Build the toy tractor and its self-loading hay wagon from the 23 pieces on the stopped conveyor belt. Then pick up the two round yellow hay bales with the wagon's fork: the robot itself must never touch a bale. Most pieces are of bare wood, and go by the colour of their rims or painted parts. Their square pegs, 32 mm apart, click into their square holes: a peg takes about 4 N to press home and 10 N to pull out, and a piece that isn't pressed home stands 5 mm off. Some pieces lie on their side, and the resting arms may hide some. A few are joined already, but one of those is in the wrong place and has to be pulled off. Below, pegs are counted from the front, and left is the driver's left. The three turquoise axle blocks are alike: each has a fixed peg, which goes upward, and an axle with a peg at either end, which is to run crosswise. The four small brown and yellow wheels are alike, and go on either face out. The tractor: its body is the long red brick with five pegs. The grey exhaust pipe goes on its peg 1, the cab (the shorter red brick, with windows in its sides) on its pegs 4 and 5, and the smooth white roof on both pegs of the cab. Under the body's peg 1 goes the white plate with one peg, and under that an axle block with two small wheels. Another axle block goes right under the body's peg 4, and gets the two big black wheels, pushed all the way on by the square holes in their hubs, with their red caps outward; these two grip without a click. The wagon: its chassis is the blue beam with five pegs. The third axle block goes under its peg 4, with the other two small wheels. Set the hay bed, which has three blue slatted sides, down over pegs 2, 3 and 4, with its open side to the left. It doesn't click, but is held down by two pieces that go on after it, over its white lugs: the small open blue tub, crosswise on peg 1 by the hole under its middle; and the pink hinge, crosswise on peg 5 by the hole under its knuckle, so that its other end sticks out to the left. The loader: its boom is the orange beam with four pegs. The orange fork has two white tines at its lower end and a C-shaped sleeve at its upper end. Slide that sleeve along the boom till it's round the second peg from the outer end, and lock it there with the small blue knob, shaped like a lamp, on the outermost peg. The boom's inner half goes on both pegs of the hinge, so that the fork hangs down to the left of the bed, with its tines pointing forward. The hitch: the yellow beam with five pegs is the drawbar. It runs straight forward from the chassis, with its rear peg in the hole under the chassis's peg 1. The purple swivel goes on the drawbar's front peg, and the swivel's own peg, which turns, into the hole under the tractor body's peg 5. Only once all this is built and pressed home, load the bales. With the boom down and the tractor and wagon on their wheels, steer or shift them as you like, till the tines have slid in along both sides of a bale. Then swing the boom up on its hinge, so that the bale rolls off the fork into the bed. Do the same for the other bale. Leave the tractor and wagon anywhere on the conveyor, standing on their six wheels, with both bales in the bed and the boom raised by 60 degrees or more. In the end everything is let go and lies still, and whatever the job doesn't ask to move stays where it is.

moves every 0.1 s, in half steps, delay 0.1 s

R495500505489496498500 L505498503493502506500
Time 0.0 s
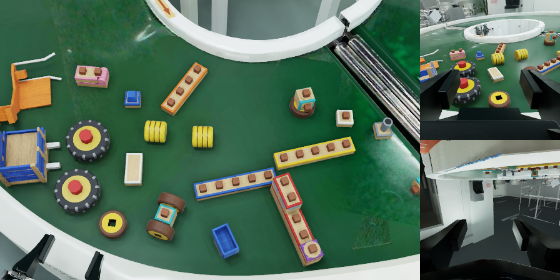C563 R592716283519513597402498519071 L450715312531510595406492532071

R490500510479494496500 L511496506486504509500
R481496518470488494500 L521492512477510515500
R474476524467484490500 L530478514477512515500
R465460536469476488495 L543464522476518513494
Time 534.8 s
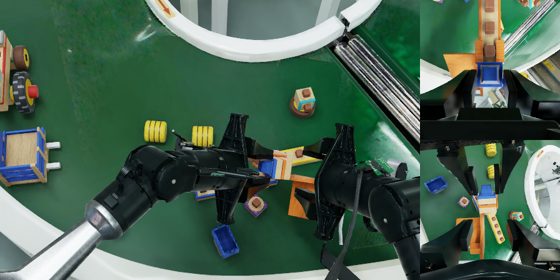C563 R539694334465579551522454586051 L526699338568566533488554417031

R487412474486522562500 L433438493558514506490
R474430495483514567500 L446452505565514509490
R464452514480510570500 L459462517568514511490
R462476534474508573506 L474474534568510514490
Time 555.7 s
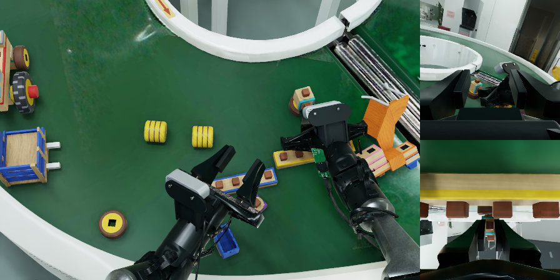C563 R553742386482549585402501478013 L519700345557493582422529556046

R496460499500500500490
R498456498
R504450499500500500490
R508452500
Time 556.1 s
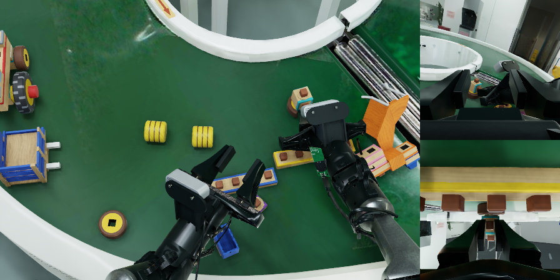C563 R552740386481550584403501478013 L519700345557493582422529556046

R512460500500504500490
R515470501
R515476501
R515478501
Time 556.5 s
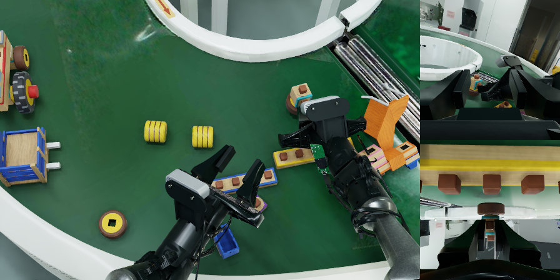C563 R551737386480550584403500477013 L519700345557493582422529556046

R513480501
R513478501
R513480501
R513480501
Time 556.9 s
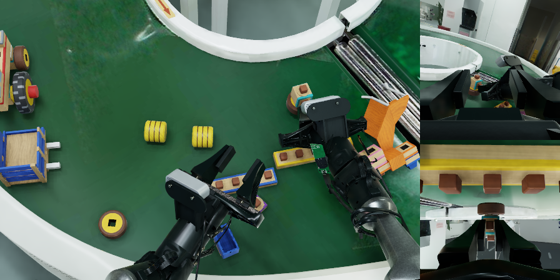C563 R551737386480550584403500477013 L519700345557493582422529556046

R513480501
R511482502
R507488503
R504494501
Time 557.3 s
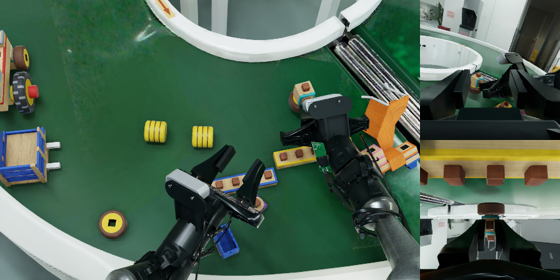C563 R552735386482550585402501478013 L519700345557493582422529556046

hold
hold
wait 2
R495490497505490493490 L493502506490496492500
R489480494511480485490 L486502511482492483500
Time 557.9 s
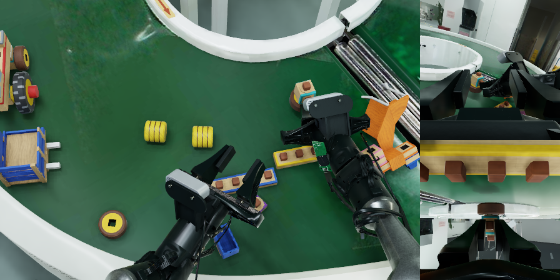C563 R552734386482550585402501478013 L519700345556493582422529556046

R478470490518470476490 L479502517472488473500
R468466484523462471490 L475500517466486466500
R460466476525456464490 L474496513461486461500
R457466472529454461490 L475498509459486458500
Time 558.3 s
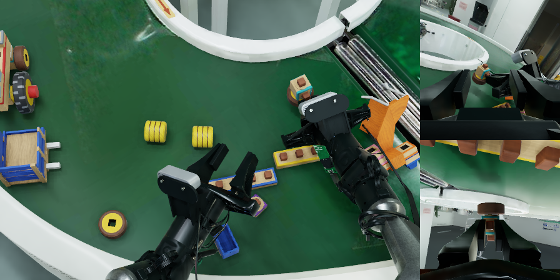C563 R549728385474544586408516464013 L515702348549499587423546544046

R456466466531454461490 L478500504458488454507
R455468462531454461490 L482504502457488452507
R457470458533454461490 L487504499457488452506
R456472454533454461490 L491506494457490452500
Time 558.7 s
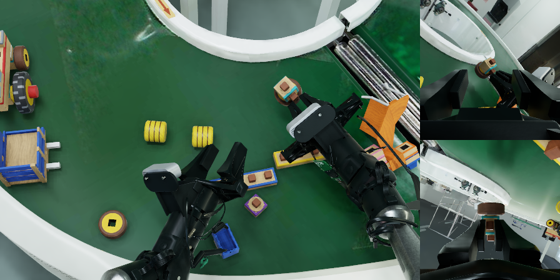C563 R543720380460536584427543447013 L511703350541508591435572523053

R457478450533454463490 L496506489457492452500
R456480446534456464490 L501508485457492450500
R457484441534456466490 L507508482457494450500
R459486439534458468490 L512508479459496451500
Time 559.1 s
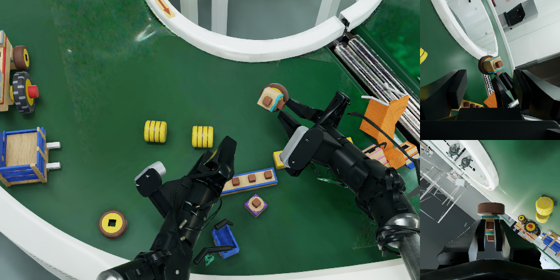C563 R536713373445529578456569442013 L508703350536519591457590498054

R463490438533458471490 L516506476462498453500
R465494438531460473490 L521506473462500455500
R470500443528464478490 L523504471465500458500
R475504446525470481490 L526504470468502462500
